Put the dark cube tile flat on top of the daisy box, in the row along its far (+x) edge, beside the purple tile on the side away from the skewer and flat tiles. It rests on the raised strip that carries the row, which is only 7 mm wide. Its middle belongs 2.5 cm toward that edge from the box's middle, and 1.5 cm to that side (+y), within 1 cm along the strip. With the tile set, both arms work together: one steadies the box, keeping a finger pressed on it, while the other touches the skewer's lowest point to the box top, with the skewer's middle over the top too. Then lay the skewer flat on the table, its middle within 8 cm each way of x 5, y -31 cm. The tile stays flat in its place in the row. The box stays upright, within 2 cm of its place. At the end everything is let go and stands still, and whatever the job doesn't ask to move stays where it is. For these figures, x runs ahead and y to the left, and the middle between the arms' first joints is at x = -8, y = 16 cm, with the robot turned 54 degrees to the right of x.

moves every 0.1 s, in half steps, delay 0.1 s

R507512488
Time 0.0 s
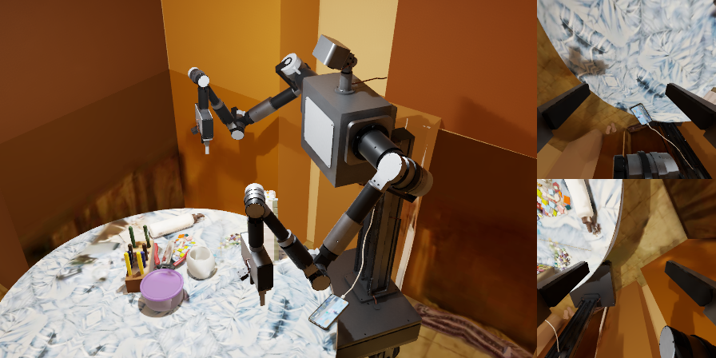C534 R433779715496600500470499595082e466779750 L493777509501600499467501594082e538776524

R515526476499504497495
R529542455500504494485
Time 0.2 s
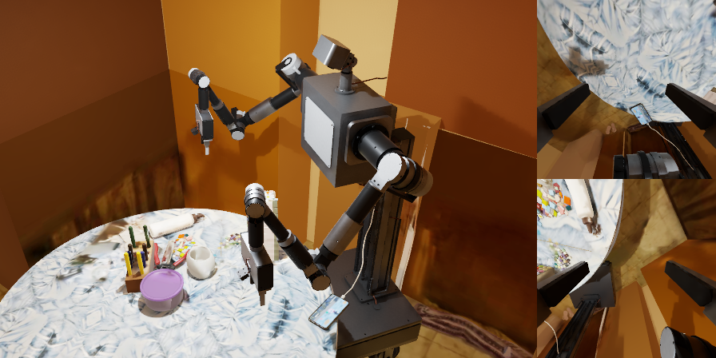C534 R434780713496600500470499595081e467780749 L493777509500600499467501594082e538776524

R539556440500504494488
R548568426500506494481e543536471
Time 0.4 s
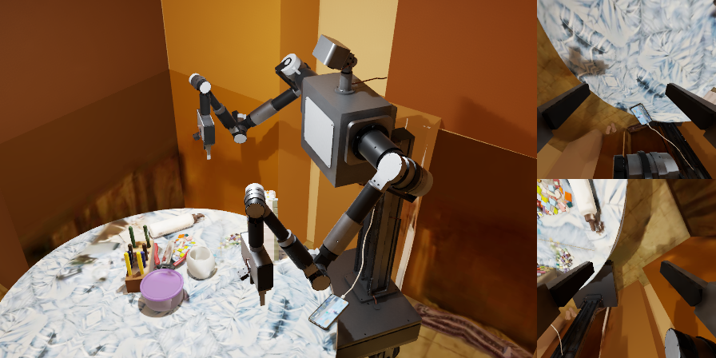C534 R438786706498600500472499596069e471783746 L493777509500600499467501594082e538776524

R555576418501506492484e548538468
R556580416502506490480
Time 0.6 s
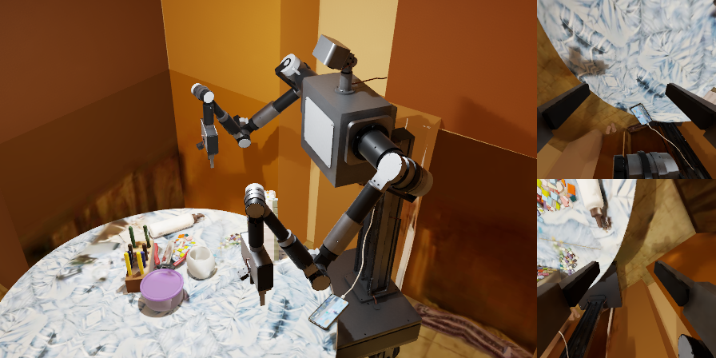C534 R441791700499600500474499597057e474786743 L493777509500600499467501594082e538776524

R557580414502506490484
R556580416501506492480
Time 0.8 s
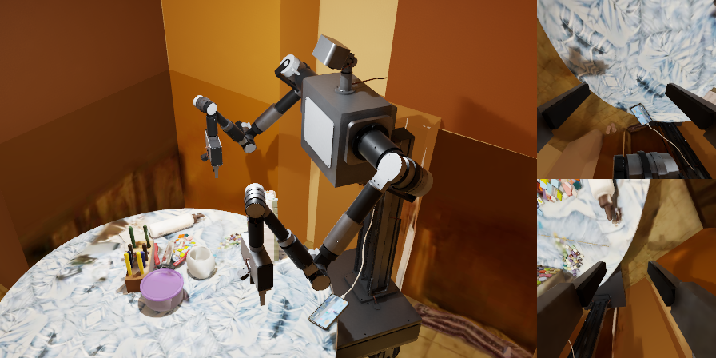C534 R447799691501600501476499597043e480790738 L493777509500600499467501594082e538776524

R555582418499506491484
R554584422500516489489
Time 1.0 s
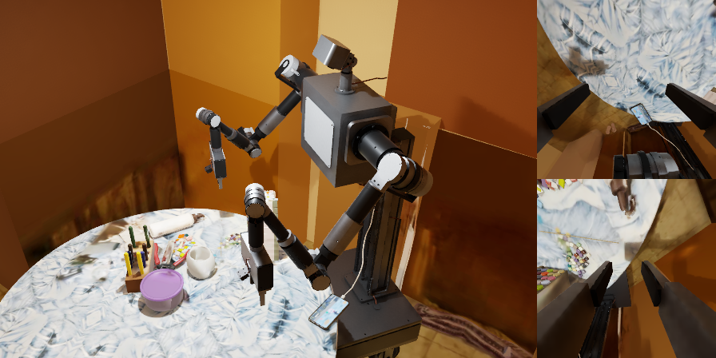C534 R452807682503600501478500598029e486793733 L493777509500600499467501594082e538776524

R552584427500526487493
R551584431499534485500
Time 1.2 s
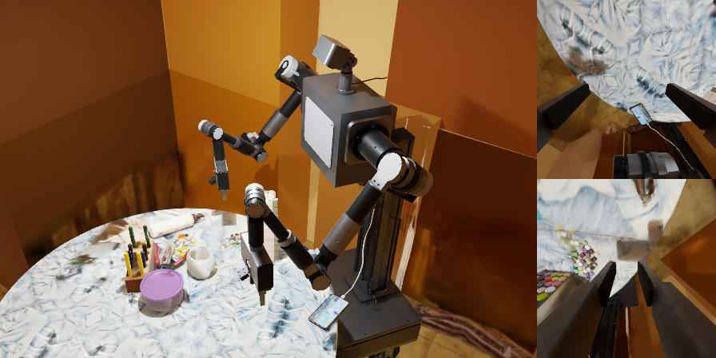C534 R456816674506600501486500599022e492796729 L493777509500600499467501594082e538776524

R549584437500540483500
R543576446499536485500
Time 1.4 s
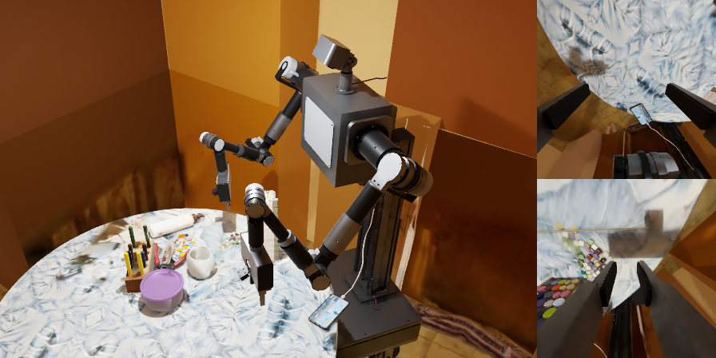C534 R461825666511599499499501600021e499798725 L493777509500600499467501594082e538776524

R538566454498530487500
R529552466500524489500
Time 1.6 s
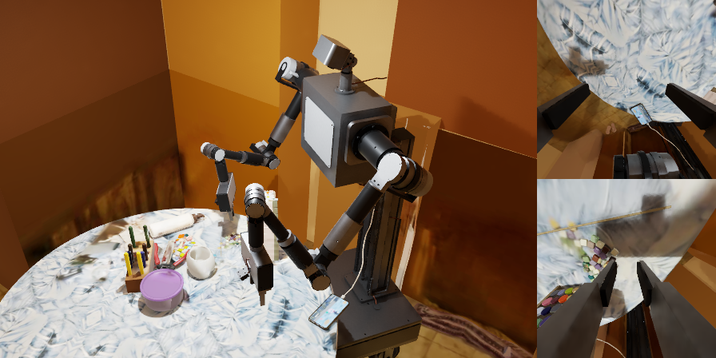C534 R464832661515599497511501599021e504799721 L493777509500600499467501594082e538776524

R525540473499518491500
R518528481500512494500
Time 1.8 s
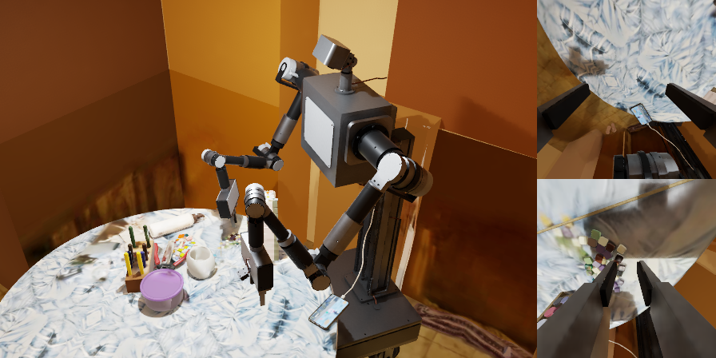C534 R466837657517598496519501598021e508800719 L493777509500600499467501594082e538776524

R514520490499510496500
R508512496499506497500
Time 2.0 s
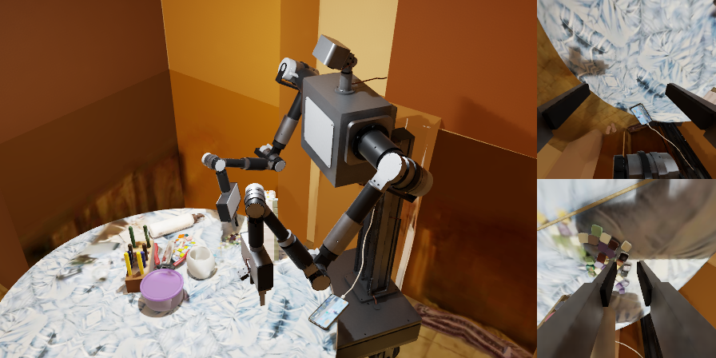C534 R468839656518598495523501597021e510800718 L493777509500600499467501594082e538776524

R506506500
R506504500
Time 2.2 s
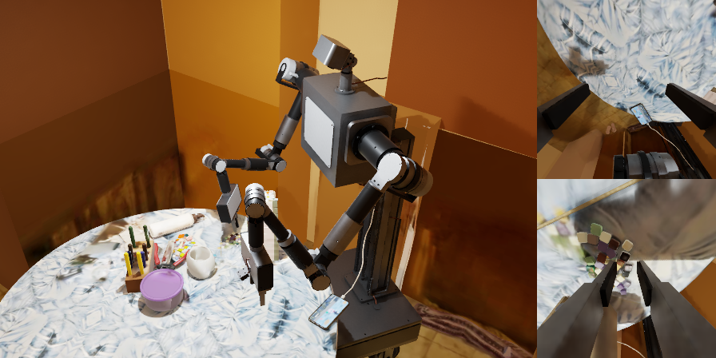C534 R468839655519598495524501597021e510800718 L493777509500600499467501594082e538776524

R504504501
R504504501
R504504501
R504502501
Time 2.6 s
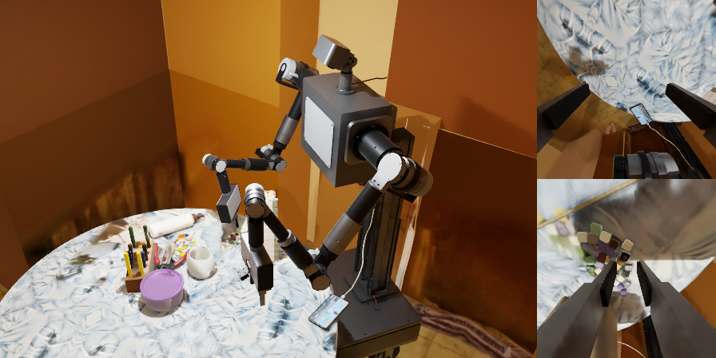C534 R468840655519598495524501597021e511800718 L493777509500600499467501594082e538776524

hold
hold
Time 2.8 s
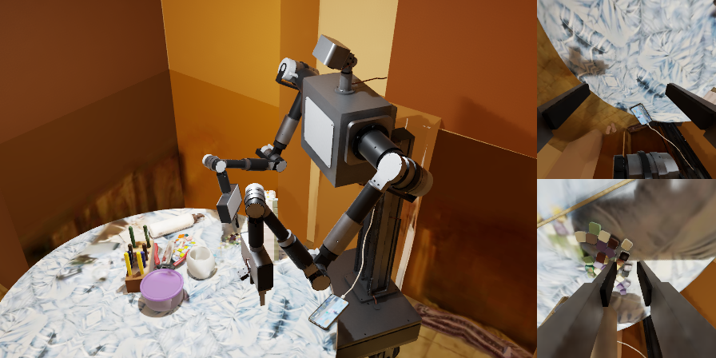C534 R468840655519598495524501597021e511800718 L493777509500600499467501594082e538776524

hold
R506506502498528493500
R512512502494558487500
R519516505492560486500
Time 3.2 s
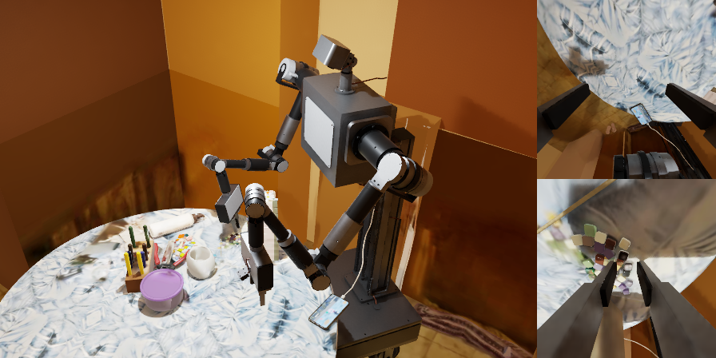C534 R469841655521597490539501592021e514801717 L493777509500600499467501594082e538776524

R523518508494556487500
R513516505496530492500
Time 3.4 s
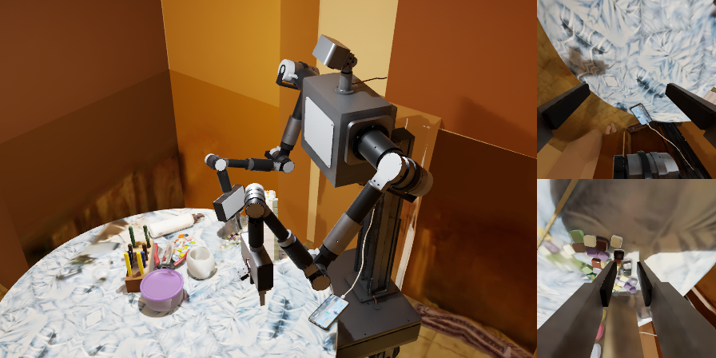C534 R472843656523595481563501578021e522802717 L493777509500600499467501594082e538776524

R506516500499506497500
R501512498
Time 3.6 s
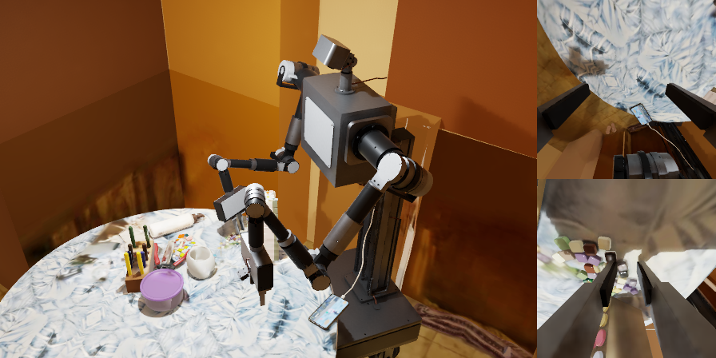C534 R472844656523595479565501576021e524802717 L493777509500600499467501594082e538776524

R502512501e496504516
R504508506e495504519
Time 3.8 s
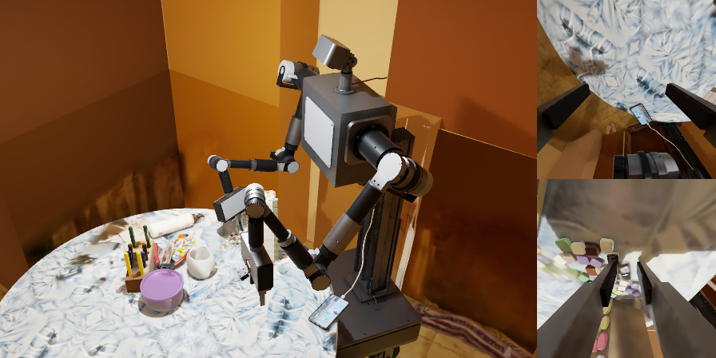C534 R472845656523595479565501576021e524802718 L493777509500600499467501594082e538776524

R504502512
R506502519
